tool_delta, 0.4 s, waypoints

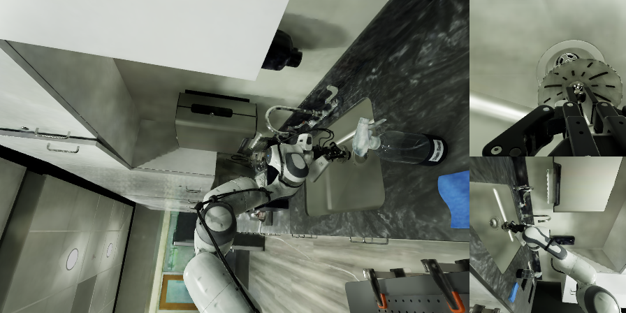R -669 599 616, -2 99 17, -100 -2 -5, 15. Camera 555, -77 14 62, 18 98 0

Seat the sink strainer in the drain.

R478508565501501497485
